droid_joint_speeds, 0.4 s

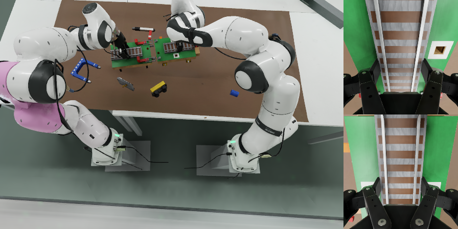R joints 31 25 7 -93 -3 119 118, 530 11 84, 0 0 -100, -98 -22 0, 67. L joints -45 -13 31 -143 -11 139 -104, 468 296 87, 6 -26 -96, 98 21 0, 66. Camera -195 18 1042, 30 1 -95, 5 -100 1

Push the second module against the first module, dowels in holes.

[0.02, 0.04, 0.02, 0.06, -0.01, -0.02, 0.04, 0.69, 0.00, 0.00, 0.00, 0.00, 0.00, 0.00, 0.00, 0.70]
